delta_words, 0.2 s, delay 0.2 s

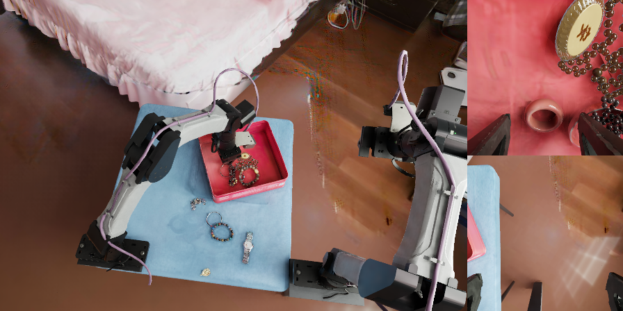R 371 597 342, 7 88 47, 99 -1 -13, 90. L -4 885 459, 0 100 -1, 40 -1 -92, 50. Camera 908, 2 89 46, 100 -2 0

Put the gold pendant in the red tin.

R right 0 L up 19 near 2 tipaway 0 open 1
